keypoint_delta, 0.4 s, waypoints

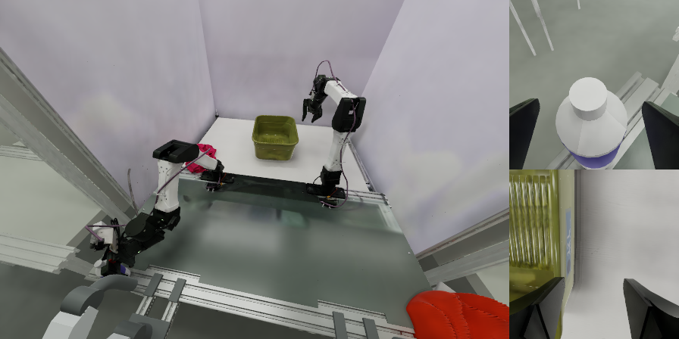R 342 460 951, -11 86 49, 99 15 -5, 54. L -482 592 144, -84 10 -54, -54 6 84, 94. Camera 687, 0 69 73, 100 -1 0

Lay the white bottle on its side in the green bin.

R500500500496499500504501500 L499514503499506502505514495
